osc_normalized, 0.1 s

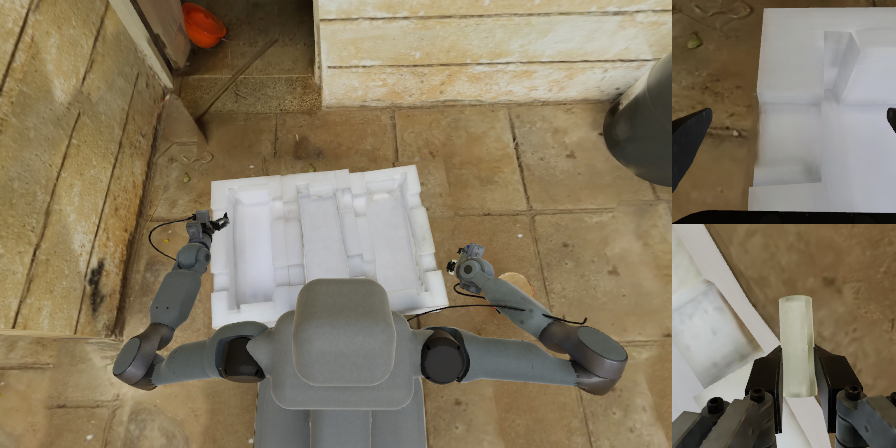R 315 -428 231, 28 -8 -96, -35 -94 -2, 19. L 527 507 254, 79 8 -61, 11 -99 1, 101. Camera -15 10 1568, 36 1 -93, 1 -100 0

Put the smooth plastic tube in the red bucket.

[-0.058, -0.165, -0.009, 0.006, 0.018, -0.054, 1.00, 0.000, 0.000, 0.000, 0.000, 0.000, 0.000, -1.00]
